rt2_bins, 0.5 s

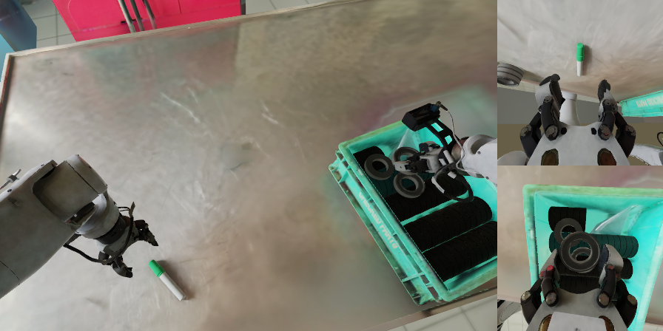R 485 -508 160, 53 9 -85, 17 -99 0, 75. L 448 161 118, -24 -16 -96, 54 -84 0, 66. Camera 230 -25 791, 48 -14 -87, -28 -96 0

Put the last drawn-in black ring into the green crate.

0 115 75 124 128 129 122 182 128 128 128 128 128 128 114
